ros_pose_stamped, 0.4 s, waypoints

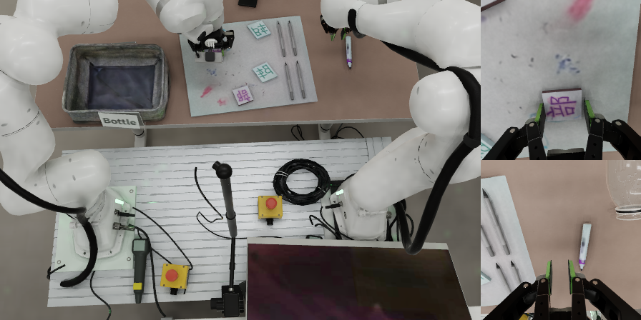R 459 -348 89, 0 -1 -100, 0 -100 1, 27. L 462 37 15, 0 0 -100, -5 100 0, 57. Camera -265 -25 1155, 30 -1 -95, -4 -100 0
right_pose: {position: {x: 0.4594, y: -0.3483, z: 0.0885}, orientation: {x: 1.000, y: -0.001, z: -0.002, w: 0.004}}
right_gripper: {position: 0.0270}
left_pose: {position: {x: 0.4621, y: 0.0366, z: 0.0151}, orientation: {x: 0.027, y: -1.000, z: 0.000, w: 0.002}}
left_gripper: {position: 0.0572}

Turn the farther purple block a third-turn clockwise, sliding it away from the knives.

right_pose: {position: {x: 0.4596, y: -0.3484, z: 0.0885}, orientation: {x: 1.000, y: -0.001, z: -0.002, w: 0.004}}
left_pose: {position: {x: 0.4615, y: 0.0433, z: 0.0160}, orientation: {x: -0.053, y: -0.999, z: 0.000, w: 0.004}}
left_gripper: {position: 0.0564}
